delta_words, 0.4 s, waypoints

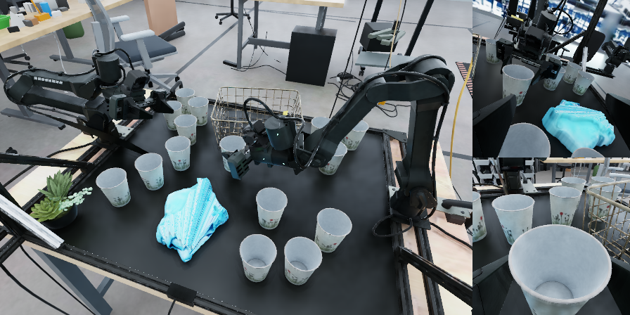R -6 493 591, -76 32 57, 59 -2 80, 72. L -207 403 627, 85 10 -51, -46 -33 -83, 80. Camera 593, 0 67 74, 100 0 0

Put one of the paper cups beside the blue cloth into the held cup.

R left 20 up 30 near 30 ccw 16 close 3 L right 5 down 25 away 5 tipaway 17 cw 8 tipleft 12
